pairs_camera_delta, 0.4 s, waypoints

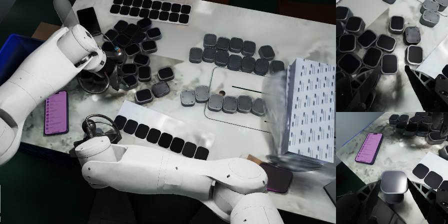R -237 80 822, -31 -12 94, 91 -32 26, 60. L -155 -116 916, 38 24 89, 43 81 -40, 63. Camera 835, 0 -41 -91

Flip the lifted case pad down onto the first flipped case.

R: position x=-4 y=+0 z=+0 rotation rx=+2.3 ry=+2.7 rz=-3.3 grip=-12 | L: position x=+4 y=-1 z=+6 rotation rx=+0.0 ry=-2.0 rz=+1.7 grip=+1
